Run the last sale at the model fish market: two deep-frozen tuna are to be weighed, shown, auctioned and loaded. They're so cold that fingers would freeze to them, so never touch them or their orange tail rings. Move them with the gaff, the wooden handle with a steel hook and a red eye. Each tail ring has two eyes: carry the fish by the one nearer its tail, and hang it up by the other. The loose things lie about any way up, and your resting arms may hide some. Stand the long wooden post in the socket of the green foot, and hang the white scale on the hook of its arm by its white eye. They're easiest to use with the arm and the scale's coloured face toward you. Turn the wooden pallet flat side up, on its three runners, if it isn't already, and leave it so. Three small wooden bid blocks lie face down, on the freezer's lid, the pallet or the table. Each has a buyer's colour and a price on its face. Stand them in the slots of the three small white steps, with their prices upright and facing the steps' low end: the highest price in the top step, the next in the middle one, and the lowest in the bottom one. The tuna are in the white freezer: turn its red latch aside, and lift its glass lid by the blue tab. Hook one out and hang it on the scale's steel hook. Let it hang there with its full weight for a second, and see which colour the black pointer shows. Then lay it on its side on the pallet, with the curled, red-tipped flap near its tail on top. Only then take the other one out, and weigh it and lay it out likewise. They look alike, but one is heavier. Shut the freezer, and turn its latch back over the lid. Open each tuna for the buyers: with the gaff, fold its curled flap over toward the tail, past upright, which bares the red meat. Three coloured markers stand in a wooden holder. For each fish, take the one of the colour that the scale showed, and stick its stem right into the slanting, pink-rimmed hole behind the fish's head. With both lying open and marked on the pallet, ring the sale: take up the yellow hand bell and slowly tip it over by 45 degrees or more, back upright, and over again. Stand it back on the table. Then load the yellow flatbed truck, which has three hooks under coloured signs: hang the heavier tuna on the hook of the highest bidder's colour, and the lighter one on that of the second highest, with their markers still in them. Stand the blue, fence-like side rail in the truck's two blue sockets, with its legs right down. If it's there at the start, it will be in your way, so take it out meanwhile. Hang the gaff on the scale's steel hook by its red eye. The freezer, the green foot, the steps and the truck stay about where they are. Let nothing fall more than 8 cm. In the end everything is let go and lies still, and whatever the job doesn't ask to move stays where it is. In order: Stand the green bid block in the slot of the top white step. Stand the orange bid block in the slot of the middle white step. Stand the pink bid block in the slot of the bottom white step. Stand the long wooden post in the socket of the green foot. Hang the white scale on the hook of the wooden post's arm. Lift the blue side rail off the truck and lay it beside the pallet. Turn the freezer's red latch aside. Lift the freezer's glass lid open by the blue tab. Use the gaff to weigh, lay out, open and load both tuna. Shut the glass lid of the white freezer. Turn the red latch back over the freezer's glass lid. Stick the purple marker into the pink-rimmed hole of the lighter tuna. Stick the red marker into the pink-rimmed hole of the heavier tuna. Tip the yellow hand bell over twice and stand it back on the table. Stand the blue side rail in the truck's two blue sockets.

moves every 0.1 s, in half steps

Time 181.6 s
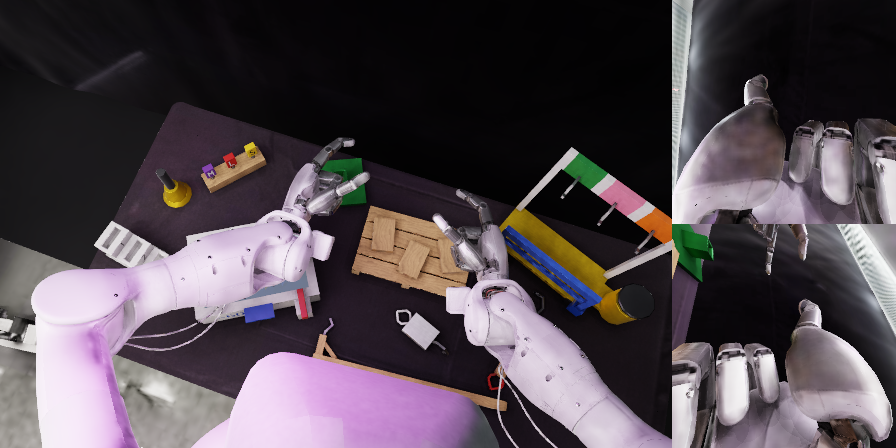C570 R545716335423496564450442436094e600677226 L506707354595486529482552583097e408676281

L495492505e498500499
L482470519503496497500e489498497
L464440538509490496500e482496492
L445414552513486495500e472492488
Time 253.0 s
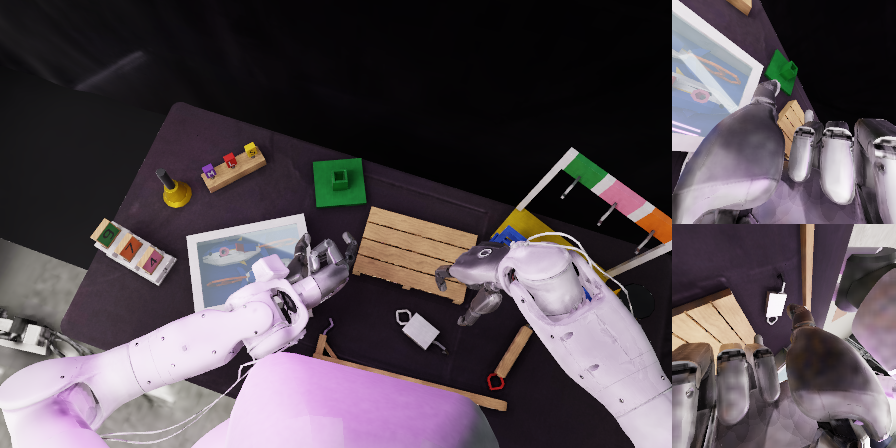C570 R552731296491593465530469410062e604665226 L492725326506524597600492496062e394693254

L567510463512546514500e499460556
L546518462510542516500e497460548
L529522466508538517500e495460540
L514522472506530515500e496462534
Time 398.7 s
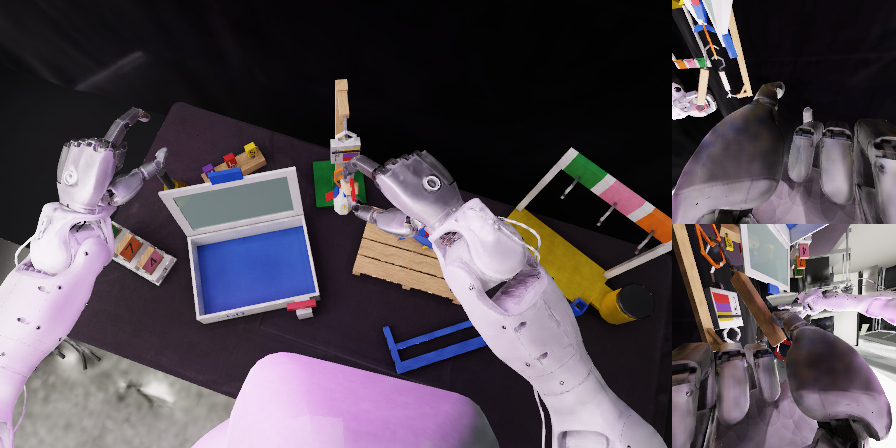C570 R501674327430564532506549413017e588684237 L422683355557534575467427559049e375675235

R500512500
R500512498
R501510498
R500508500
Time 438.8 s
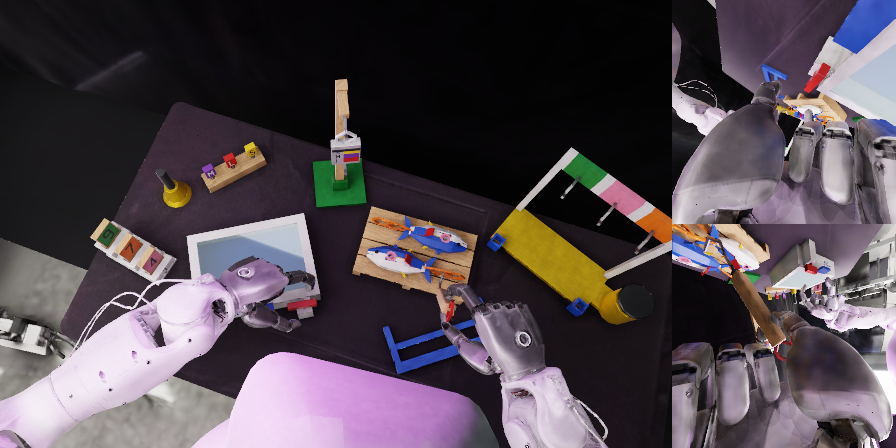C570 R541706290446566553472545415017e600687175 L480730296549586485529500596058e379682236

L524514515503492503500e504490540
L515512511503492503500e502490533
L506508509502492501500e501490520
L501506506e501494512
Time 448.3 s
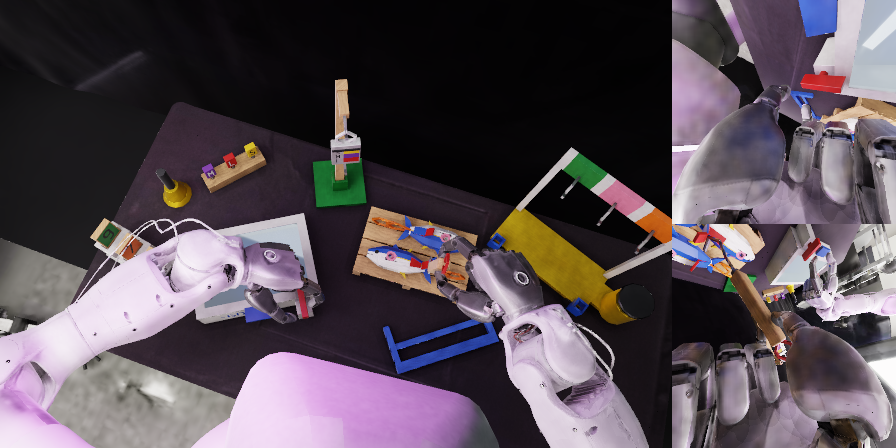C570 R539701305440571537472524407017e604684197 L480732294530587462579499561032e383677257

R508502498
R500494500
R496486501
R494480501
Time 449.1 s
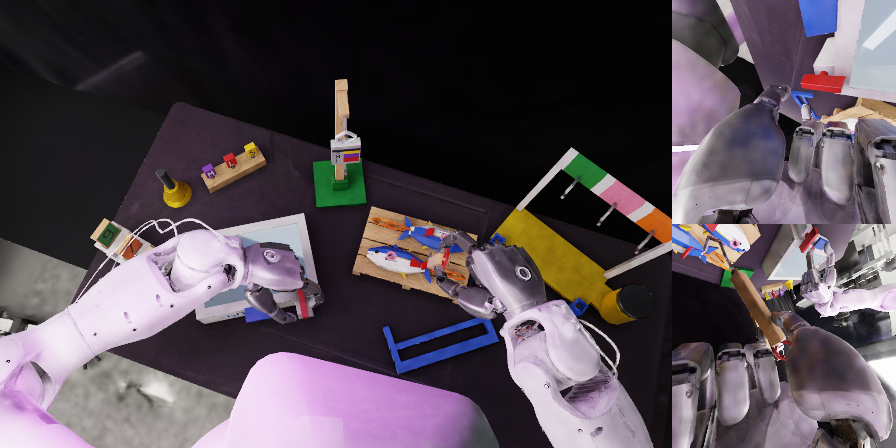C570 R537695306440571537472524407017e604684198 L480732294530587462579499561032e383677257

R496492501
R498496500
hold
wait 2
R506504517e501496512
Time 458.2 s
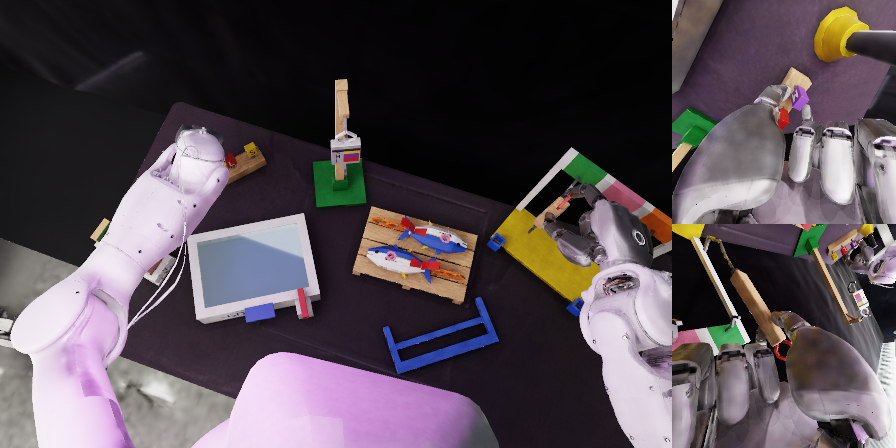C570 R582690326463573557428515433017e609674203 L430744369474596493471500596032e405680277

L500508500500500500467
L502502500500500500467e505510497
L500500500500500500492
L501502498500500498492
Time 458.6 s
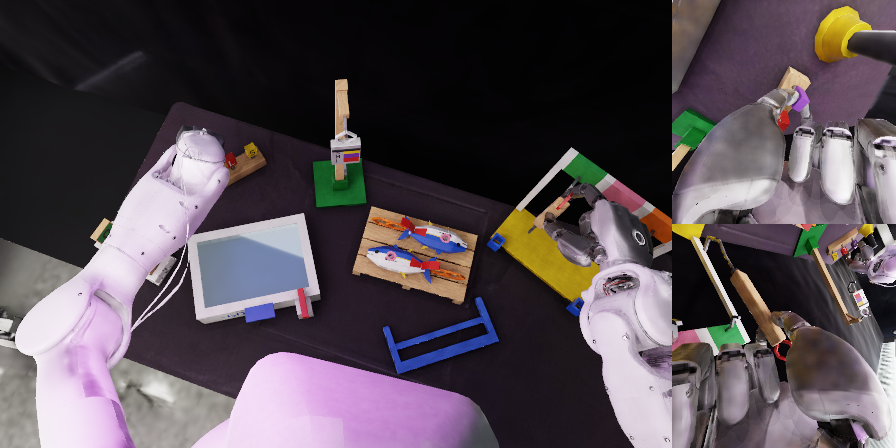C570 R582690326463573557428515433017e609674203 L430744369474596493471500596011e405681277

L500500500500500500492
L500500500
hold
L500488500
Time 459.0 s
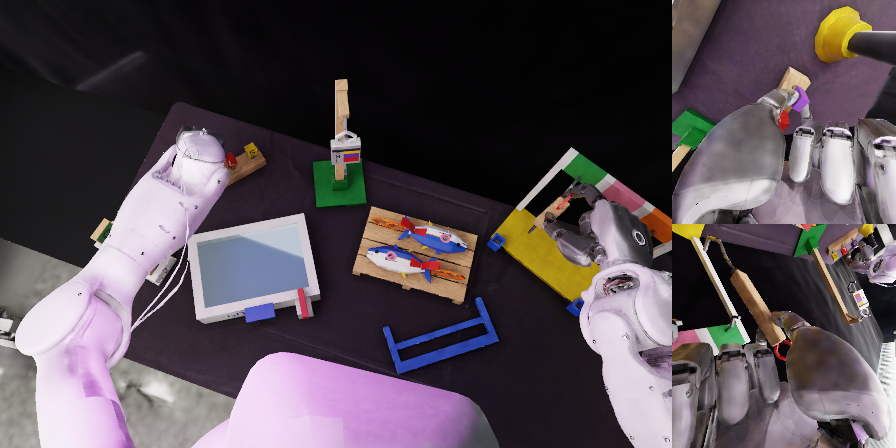C570 R582690326463573557428515433017e609674203 L430744369474596492471500596011e405681277

L500476500
L500472500
L500472500
L498472500
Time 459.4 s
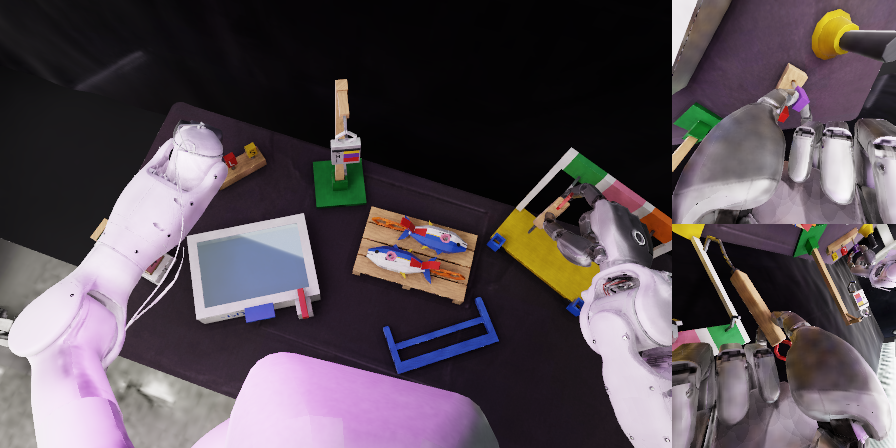C570 R582690326463573557428515433017e609674203 L430739369474596492471500596011e404680277

L498472500
L500476500
L500488500
hold
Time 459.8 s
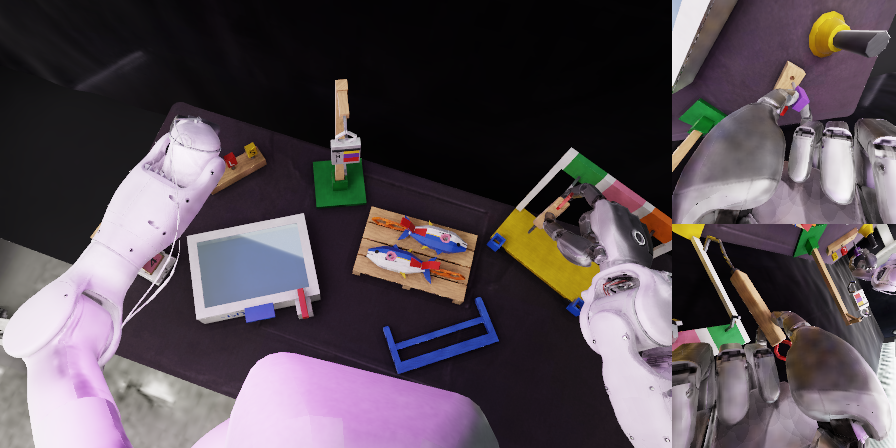C570 R582690326463573557428515433017e609674203 L430734369474596493471499596011e403679277

hold
hold
L512498499500502498493e500500500
L550494494503512497493e502502501
L601488484509526494493e502502500
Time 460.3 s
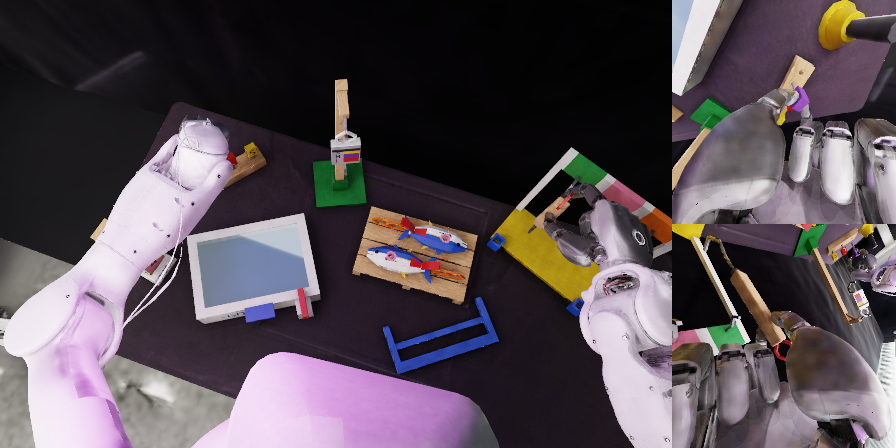C570 R582690326463573557428515433017e609674203 L438733368475597496478498598011e403679277

L642484466512538489493e502504500
L669480443511544485493e504504501
L685478412508550484493e506504501
L688474385507554480493e506504501
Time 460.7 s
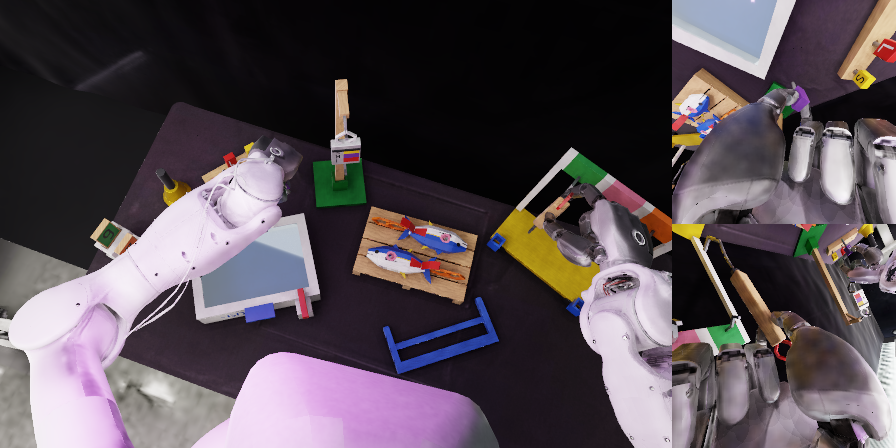C570 R582690326463573557428515433017e609674203 L476728352488599511513491599011e404680277

L676474359505552476493e504504501
L654472344503550477493e504504501
L627472344499546480493e506504501
L595472358496538482493e506504501
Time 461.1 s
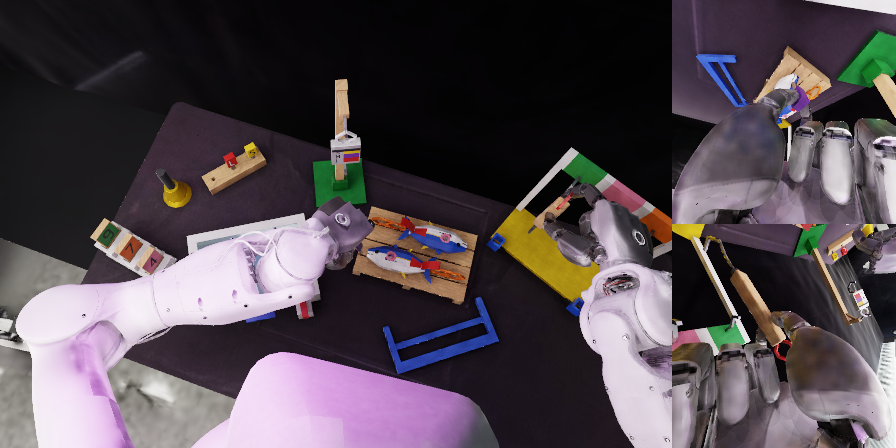C570 R582690326463573557428515433017e609674203 L504723322507599513543486589011e405680277

L564476388497528486493e504504499
L534486434498516490493e502502500
L513496476499504496493e500500500
L503500495
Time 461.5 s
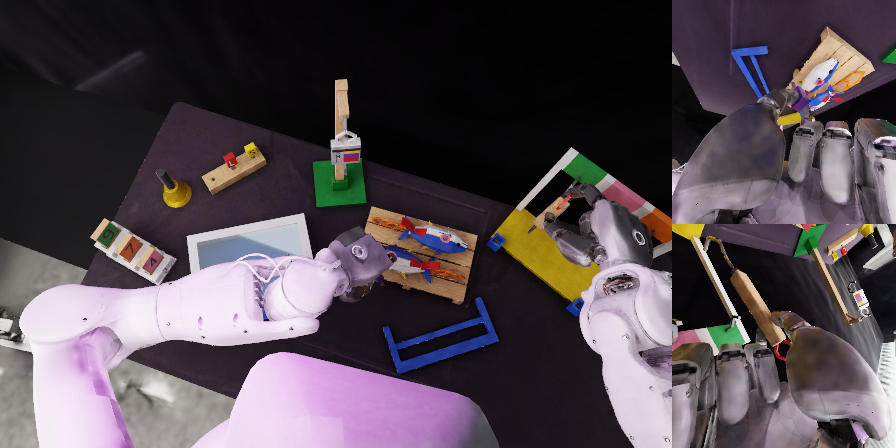C570 R582690326463573557428515433017e609674203 L513720307516598509553484583011e405681277

hold
hold
hold
L505502505e505500503
L519504518500504498493e514502509
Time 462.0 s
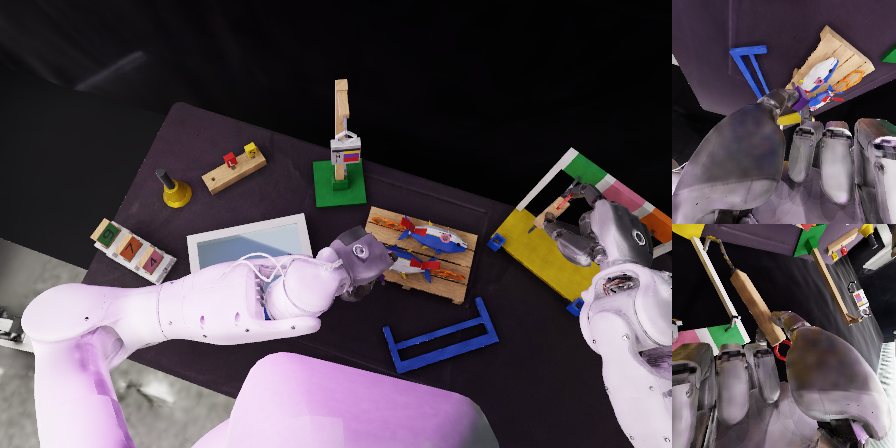C570 R582690326463573557428515433017e609674203 L514720308516598509554484583011e407681278

L535508535501506494493e528504514
L549510548501508494493e542506519
L558512554501510494493e555504524
L565510556502512493493e561502524
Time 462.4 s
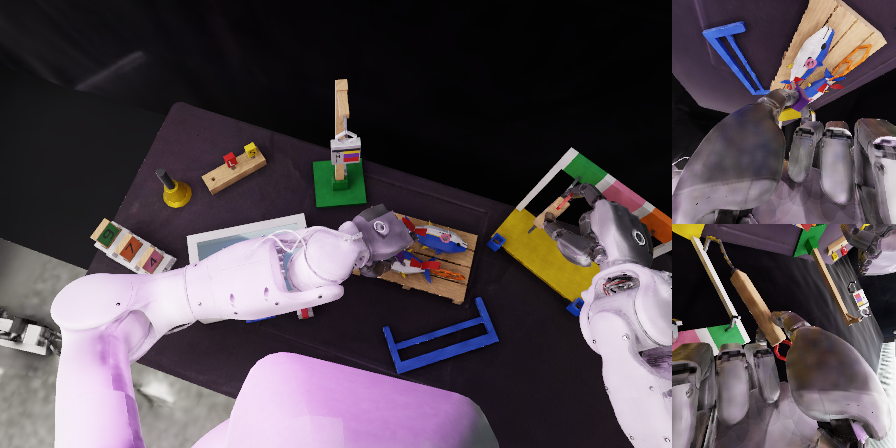C570 R582690326463573557428515433017e609674203 L525723319521597508558481579011e416682282

L567510556503514495493e567500523
L566510552503516495493e569496522
L560508545503516497493e566492519
L552504537504514499493e561490514
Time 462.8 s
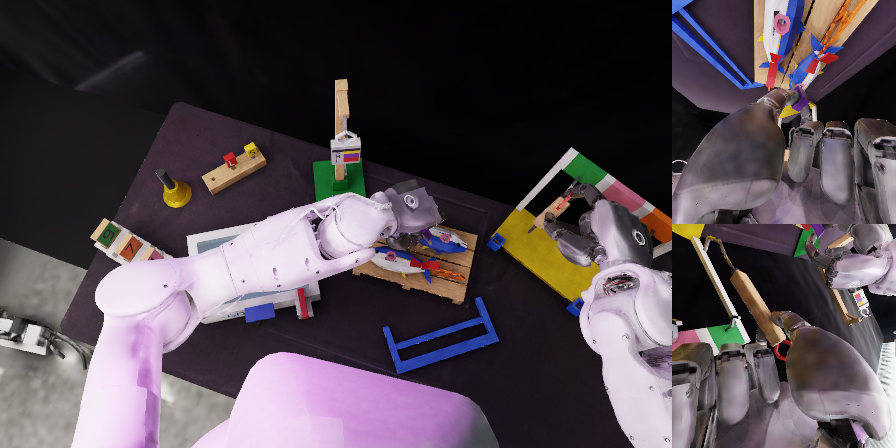C570 R582690326463573557428515433017e609674203 L538725330524597508566478572011e430681286

L542502529504514499493e552490510
L529502520502510500493e539492507
L517502510502506501493e524494505
L507500504e511498502
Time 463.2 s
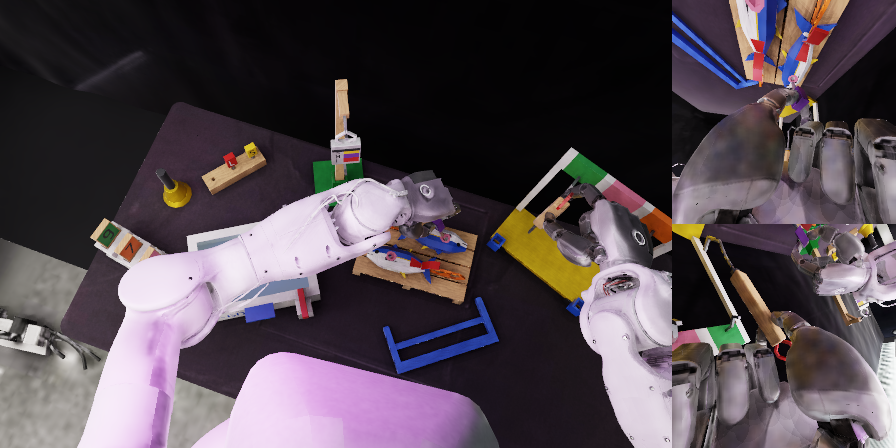C570 R582690326463573557428515433017e609674203 L543725334525597508571477567011e438679288

hold
hold
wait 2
L503510497
L507516496502498500493
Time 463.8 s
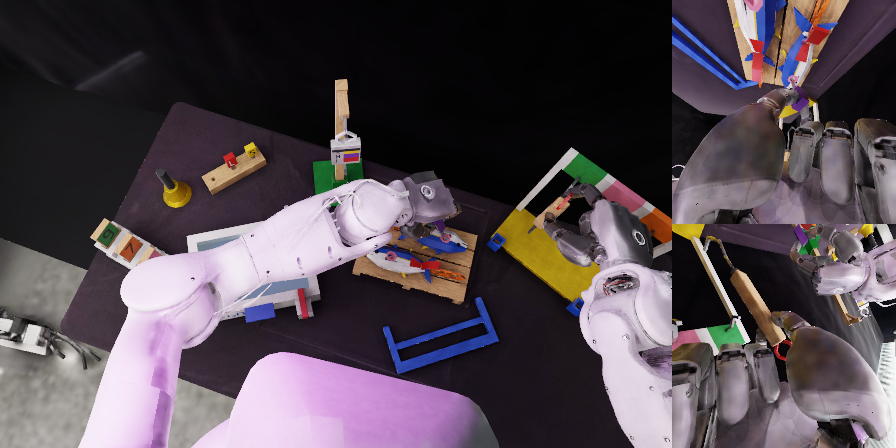C570 R582690326463573557428515433017e609674203 L544727333525597508571476567011e438680287

L507516496
L506514499504498501493
L506512499
L504508499
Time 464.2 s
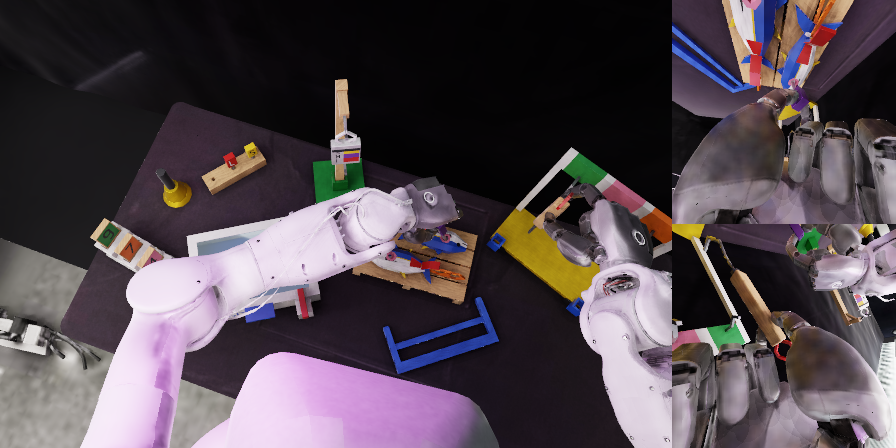C570 R582690326463573557428515433017e609674203 L545730333524596511570475567011e440681287

L504506499
L504508499
L504510499e503492505
L504508499e503490505
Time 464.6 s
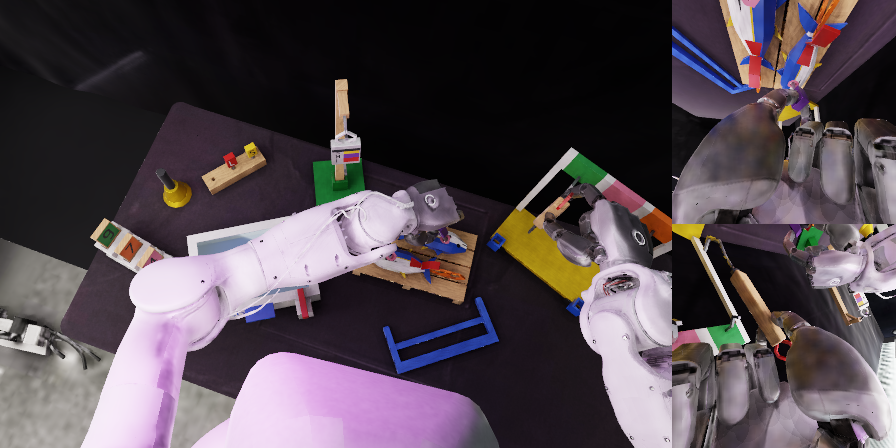C570 R582690326463573557428515433017e609674203 L546731333524596511570475567011e440680287

L502506500
L504506499
L504506499
L502504500
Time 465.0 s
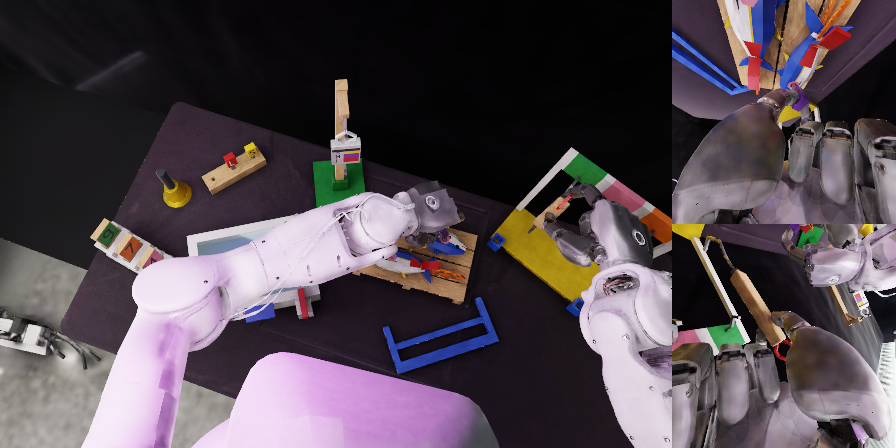C570 R582690326463573557428515433017e609674203 L546733332524596511570475567011e441680287

L502506500
L504506499
L504506499
L502508500
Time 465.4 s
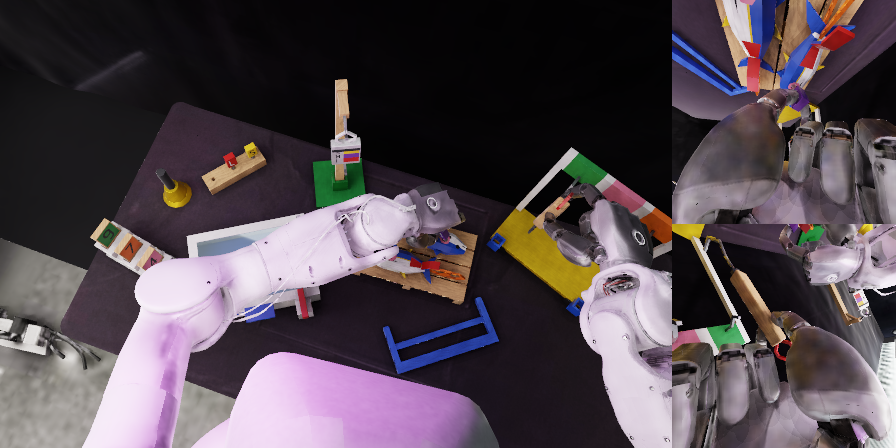C570 R582690326463573557428515433017e609674203 L547734332524596511570475567011e442681287

L502506500
L502506500
L502506500
L502506500
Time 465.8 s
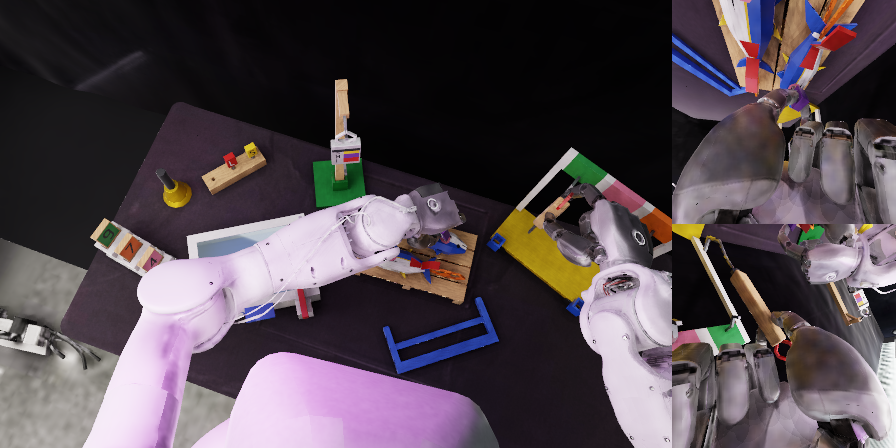C570 R582690326463573557428515433017e609674203 L548735332524596511570475567011e443681287

L500504500
hold
L500504498
L500504498
L498504499
L498504499
L498504499
L498504499
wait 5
L500504500500500502527
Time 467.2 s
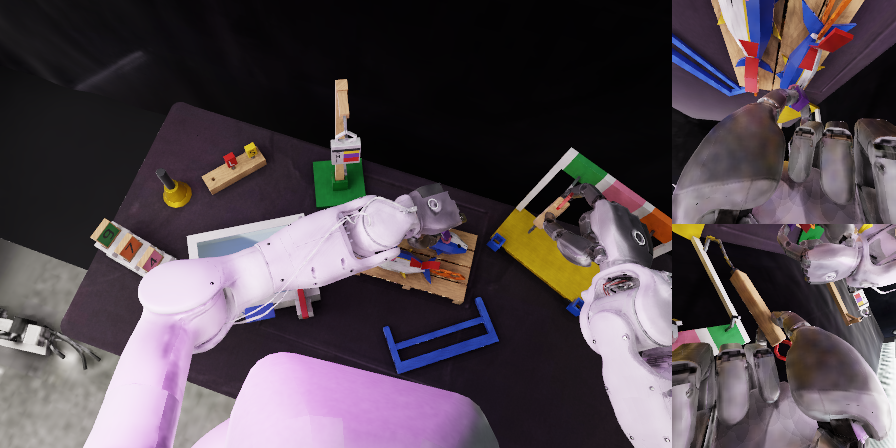C570 R582690326463573557428515433017e609674203 L548735332524596511570475567013e443681286

L500504498500500502527
L498502499500500500517
hold
hold
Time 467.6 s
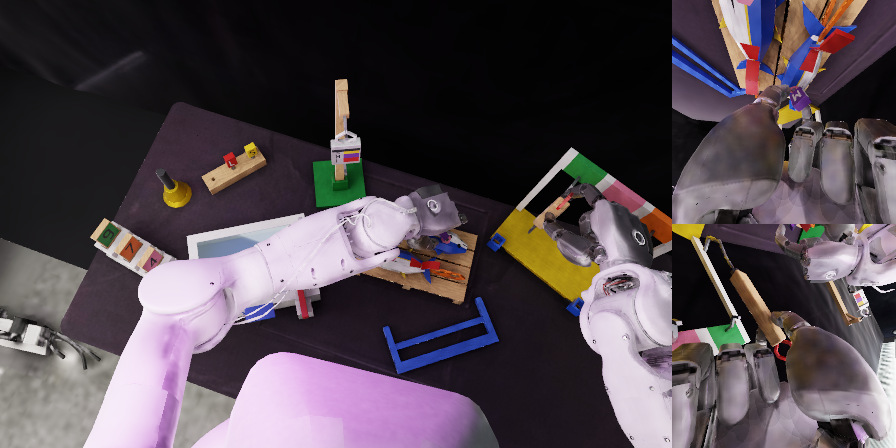C570 R582690326463573557428515433017e609674203 L547736332524596511570475567032e442681287

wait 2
L496488501
L492478502
L490474502
L490476502
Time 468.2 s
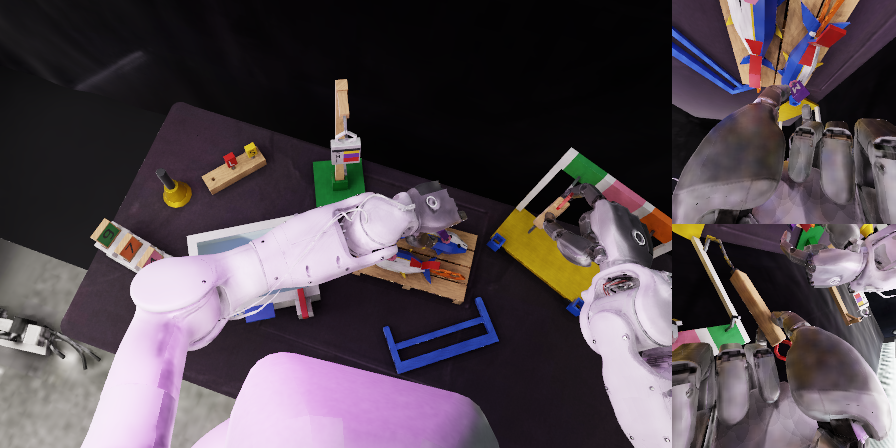C570 R582690326463573557428515433017e609674203 L546731332524596511570475567032e440680287

L490478502
L490476502
L490474502
L492484502
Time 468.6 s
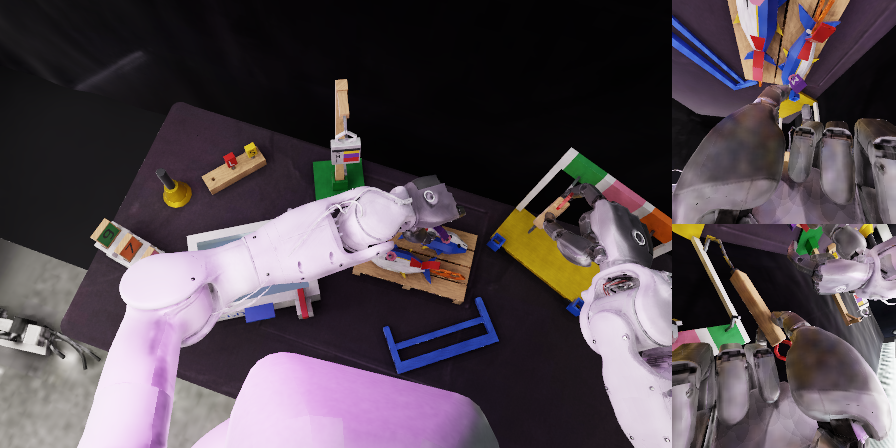C570 R582690326463573557428515433017e609674203 L544726332524596511570475567032e438678288

L496496501
hold
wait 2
L485504506502496500500e487502499
L449514518506486501500e457506494
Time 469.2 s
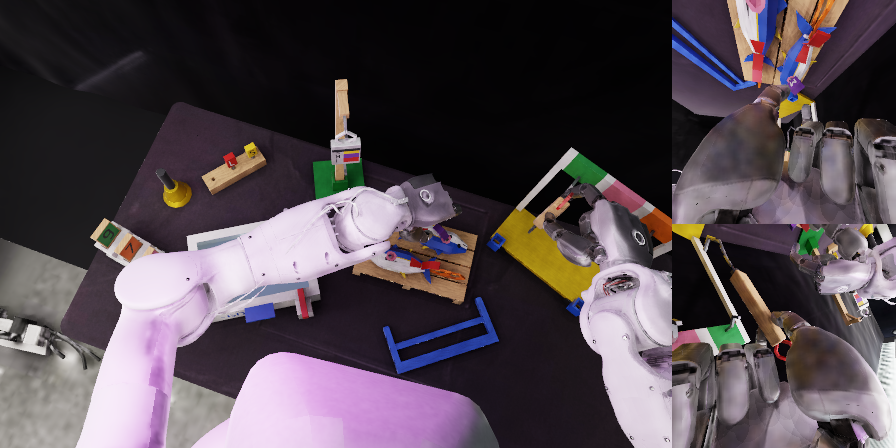C570 R582690326463573557428515433017e609674203 L543726333524596512569474568032e436678288

L404524529511476502500e420510484
L365528530515468503500e393508472
L345524521517464502500e378500462
L341516507517464502500e380490455
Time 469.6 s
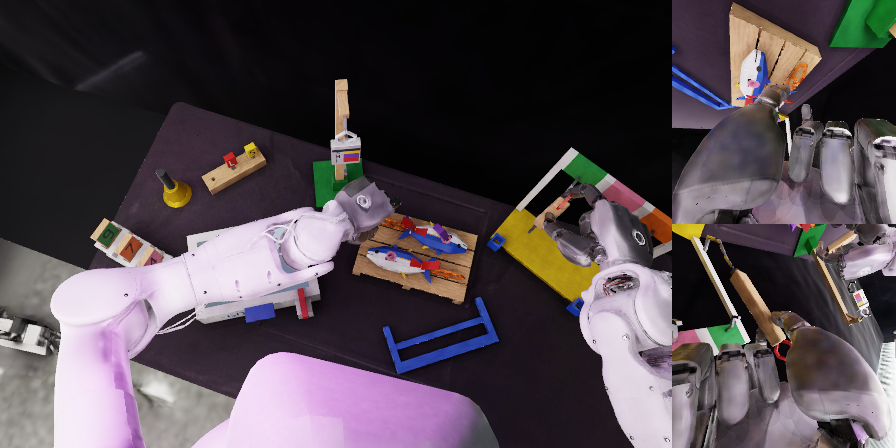C570 R582690326463573557428515433017e609674203 L517731338519594527552467578032e415680283

L355508496515468503500e394482452
L384500489511476503500e420480458
L430498490507486502500e453484474
L475500498502494501500e484494492
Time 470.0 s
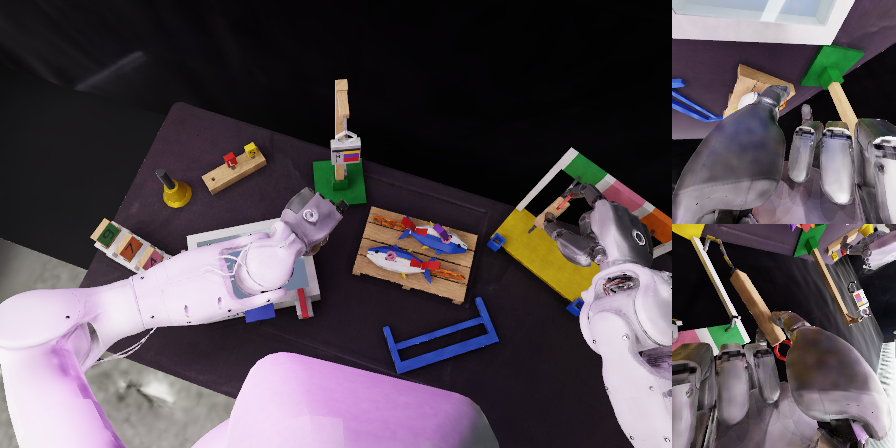C570 R582690326463573557428515433017e609674203 L492731337511592538538461584032e397676274

hold
hold
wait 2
L490502511498496499500e500502498
L463508542490482492500e497504495
